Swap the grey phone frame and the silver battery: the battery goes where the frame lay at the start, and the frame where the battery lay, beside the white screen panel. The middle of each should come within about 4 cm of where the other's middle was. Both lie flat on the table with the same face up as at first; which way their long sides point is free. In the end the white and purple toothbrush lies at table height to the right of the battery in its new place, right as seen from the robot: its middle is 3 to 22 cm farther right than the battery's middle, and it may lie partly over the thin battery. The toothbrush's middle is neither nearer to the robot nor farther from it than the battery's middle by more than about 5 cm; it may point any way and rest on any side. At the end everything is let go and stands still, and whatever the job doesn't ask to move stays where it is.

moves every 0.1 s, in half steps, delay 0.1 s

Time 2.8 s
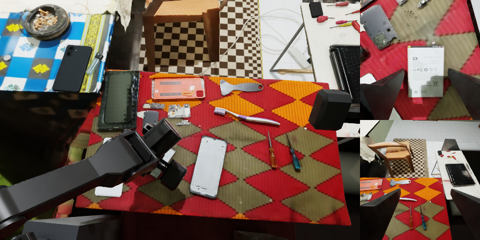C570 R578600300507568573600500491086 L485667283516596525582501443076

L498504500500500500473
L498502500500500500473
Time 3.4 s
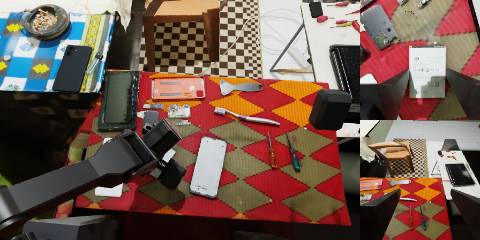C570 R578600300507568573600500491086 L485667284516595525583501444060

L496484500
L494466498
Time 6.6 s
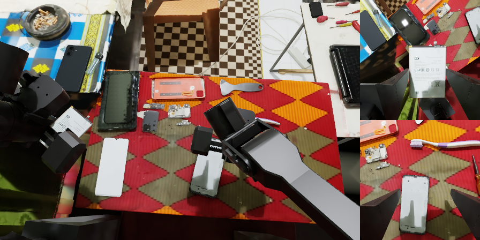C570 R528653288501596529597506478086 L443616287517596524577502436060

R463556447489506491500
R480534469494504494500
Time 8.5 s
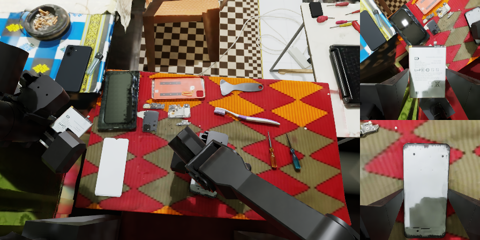C570 R520667279508597523596499473073 L443616287517596524577502436060

R500500500500500500492
R500500500500500500492
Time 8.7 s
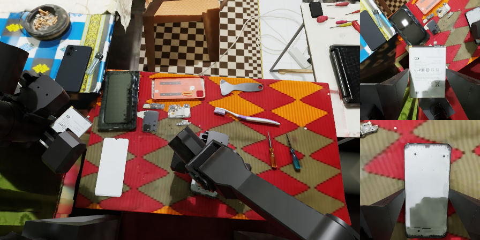C570 R520667279508597523596499473070 L443616287517596524577502436060

R500500500500500500492
R498486500500502500490
R496472500500504500490
R478458503500512500490
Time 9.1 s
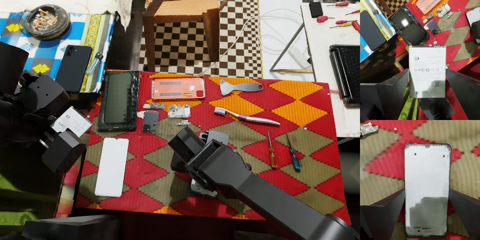C570 R520665279508597523596498472069 L443616287517596524577502436060

R460450505500518502490
R450458503500520502490
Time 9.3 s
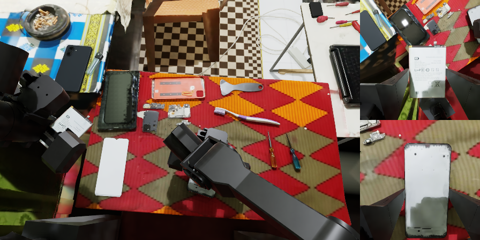C570 R517661280509597522595498467069 L443616287517596524577502436060

R452468503500520500490
R472482502500510500490
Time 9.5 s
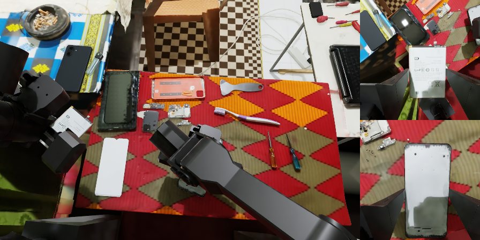C570 R513657280511597522592499461069 L443616287517596524577502436060

R492494499
hold
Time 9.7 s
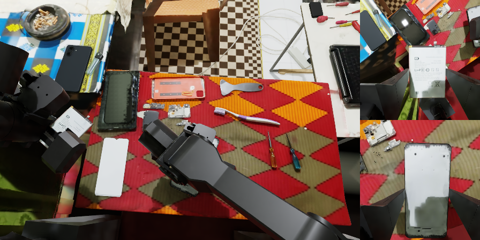C570 R510655280512597522590499457069 L443616287517596524577502436060

hold
hold
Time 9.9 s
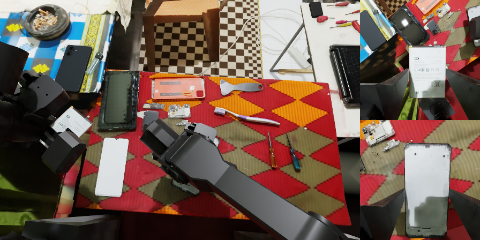C570 R511656280512597521591498458069 L443616287517596524577502436060

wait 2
R488502503
R459506507
R427510511
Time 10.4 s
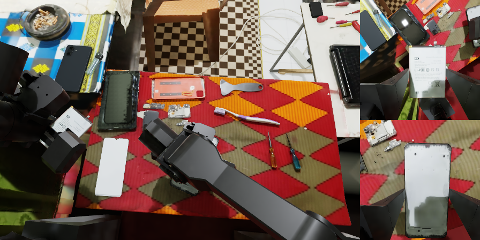C570 R509656281512597521591498458069 L443616287517596524577502436060

R405518510
R401526505
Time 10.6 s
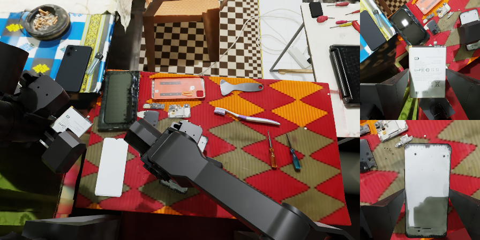C570 R501657282512597522591498458069 L443616287517596524577502436060

R414526500
R442520498
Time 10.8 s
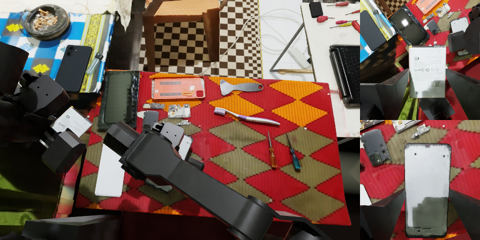C570 R491660282512597522591498458069 L443616287517596524577502436060

R476508498
R494500502
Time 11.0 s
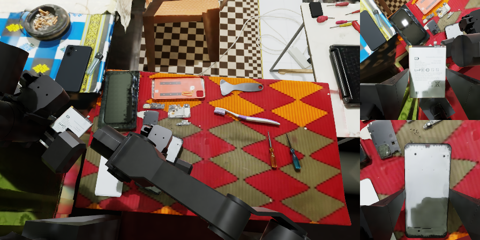C570 R486662281512597522591498459069 L443616287517596524577502436060

hold
hold
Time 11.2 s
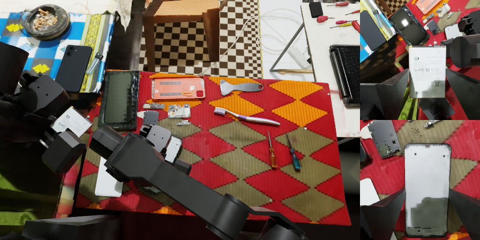C570 R486662281512597522591498458069 L443616287517596524577502436060

hold
R502510500
R500518500
R500520500
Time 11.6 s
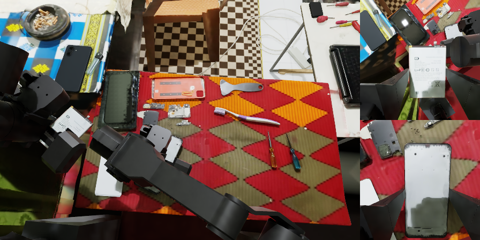C570 R486663281512597522591498458069 L443616287517596524577502436060

R500516500
R500510498
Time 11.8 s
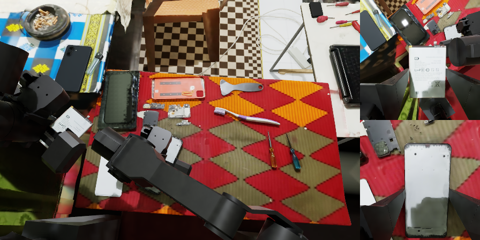C570 R486665281512597522591498458069 L443616287517596524577502436060

R500508500
R500504500500500500514
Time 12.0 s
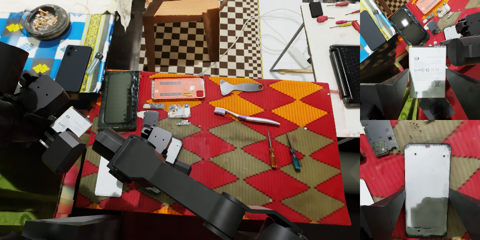C570 R486666281512597522591498458069 L443616287517596524577502436060

R500502500500500500513
R500502500500500500510
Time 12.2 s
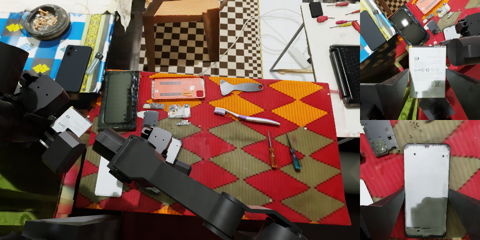C570 R486666281512597522591498458078 L443616287517596524577502436060

hold
hold
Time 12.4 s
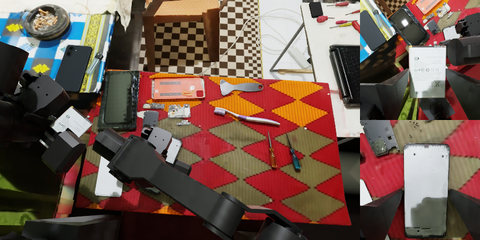C570 R486666281512597522591498458081 L443616287517596524577502436060

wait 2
R502486500
R504474500498498500500
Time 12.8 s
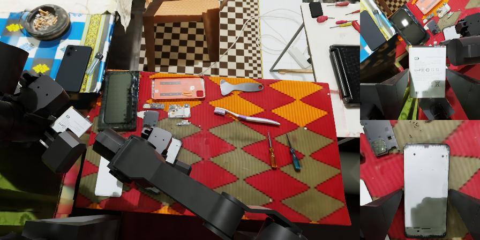C570 R486666281512597522591498458081 L443616287517596524577502436060

R519458511500486500473
R535450520502476500473
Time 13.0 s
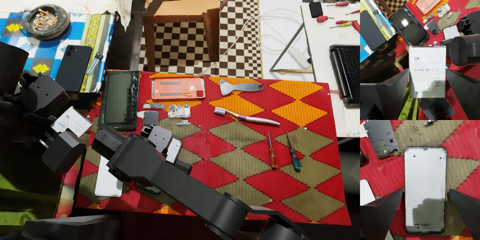C570 R487663282512597522591498459075 L443616287517596524577502436060

R552448530502470500485
R560450532500468500507
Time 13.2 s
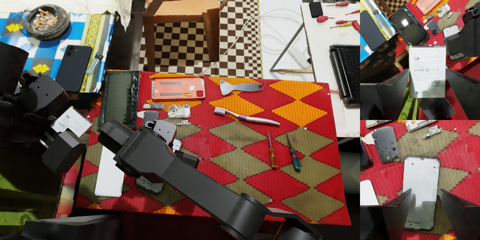C570 R491658284510597523595498468051 L443616287517596524577502436060

R554460528500470498500
R545466523502472498500
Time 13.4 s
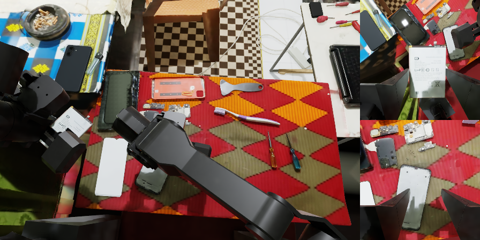C570 R497653288507597523598498478053 L443616287517596524577502436060

R521482511502484500500
R506494502
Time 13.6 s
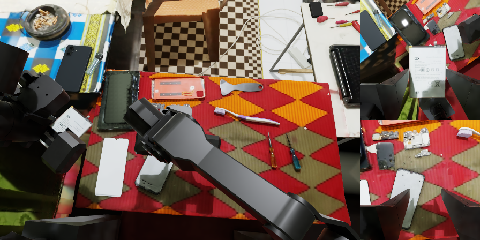C570 R501651290505597524599498487053 L443616287517596524577502436060

hold
hold
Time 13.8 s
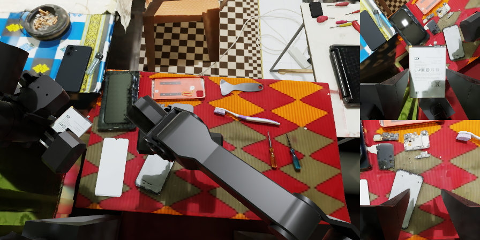C570 R501650290505597524599498488053 L443616287517596524577502436060

hold
hold
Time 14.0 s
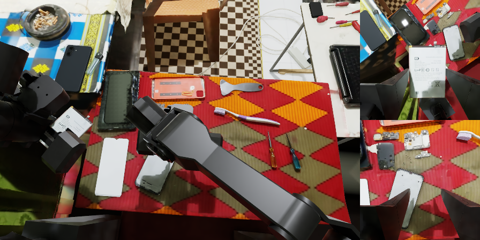C570 R501650290505597524599498488053 L443616287517596524577502436060

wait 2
R500500502
R504500504498496500500
R508502507496492498500
R509502511496488498500
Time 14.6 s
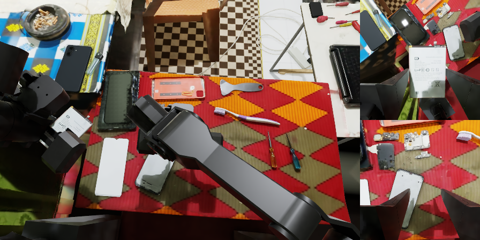C570 R501650290504597523599498489053 L443616287517596524577502436060

R515506513496486496500
R519508515496482496500
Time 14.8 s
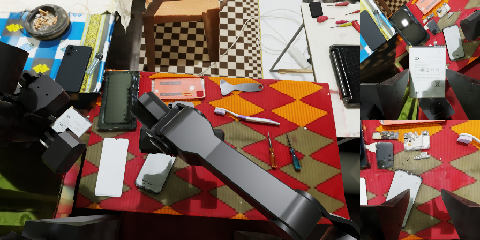C570 R502651291504597522600497492053 L443616287517596524577502436060

R523508518494478496500
R527510518494474496500
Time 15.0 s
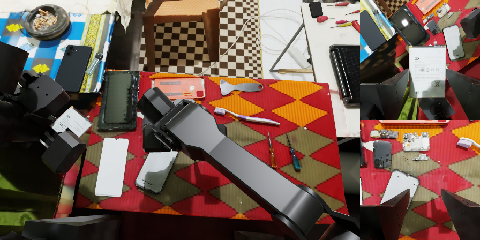C570 R504651293504598520600496500053 L443616287517596524577502436060

R529510520494472498500
R531510522494470498500
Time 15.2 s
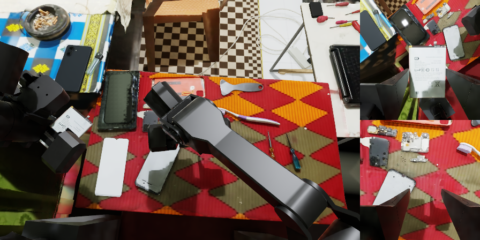C570 R507652295503598518599495509053 L443616287517596524577502436060

R532510524494468498500
R536512525494466498500
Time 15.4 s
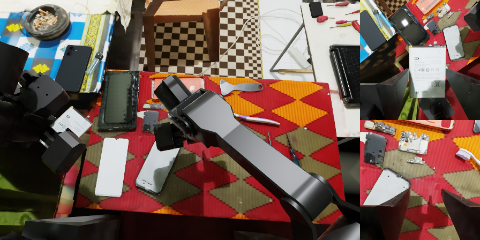C570 R509653297502599516598495517053 L443616287517596524577502436060

R539512523494466498500
R541512523494464498500
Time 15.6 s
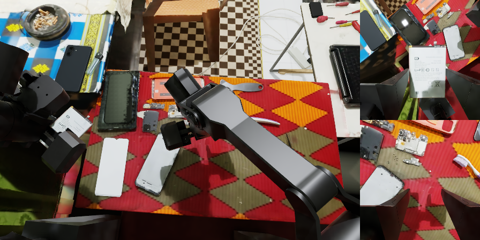C570 R513654300500599514595496531053 L443616287517596524577502436060

R541510523494462500500
R540510525496462502500
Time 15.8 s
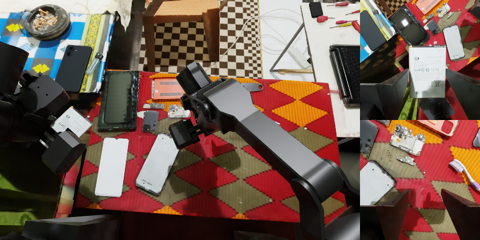C570 R517656302498599511590497542053 L443616287517596524577502436060

R543510523498462502500
R545510523498462502500
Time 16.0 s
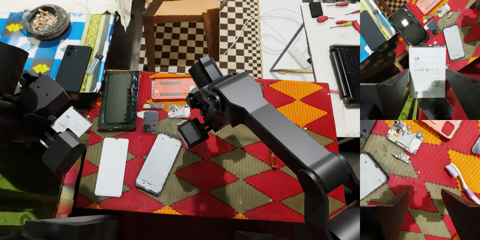C570 R520656304496600509586499551053 L443616287517596524577502436060

R545510519498462504500
R545510521500462504500
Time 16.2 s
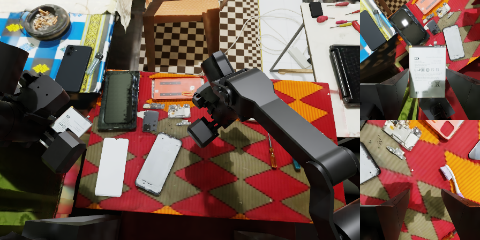C570 R525657307493600507576501565053 L443616287517596524577502436060

R543510519502462504500
R543508517502464504500
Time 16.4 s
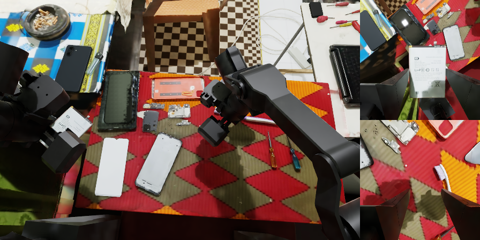C570 R530658309490599505568503574053 L443616287517596524577502436060

R541506515504466504500
R541506515504468504500
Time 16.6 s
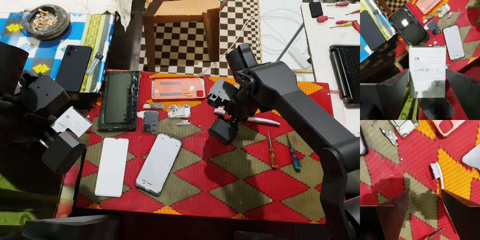C570 R533659310487599504558504582053 L443616287517596524577502436060

R539506513504468504500
R533506512506470504500
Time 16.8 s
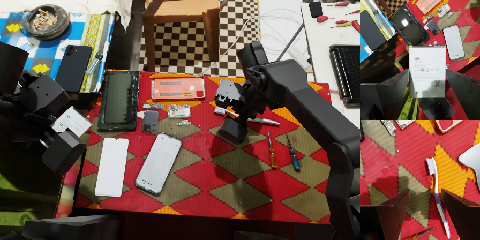C570 R537660312484599504548504587053 L443616287517596524577502436060

R531506510506474504500
R530506508506478504500
